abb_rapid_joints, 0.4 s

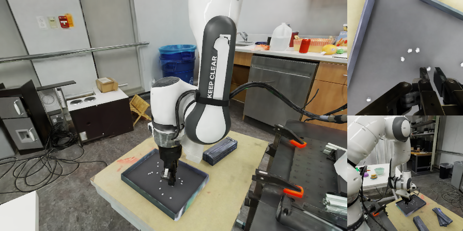R joints 11 45 3 -130 -26 175 17, 457 155 -79, 1 0 -100, -37 93 0, 15. Camera 180 489 398, 54 -70 -47, -81 -59 -4
MoveAbsJ [11.3,44.8,2.9,-129.8,-25.6,174.7,17.3], vmax, fine, tool0;
g_MoveTo 15.2;

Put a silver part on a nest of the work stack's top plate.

MoveAbsJ [11.0,46.1,3.1,-129.0,-25.1,174.9,17.8], vmax, fine, tool0;
g_MoveTo 15.5;
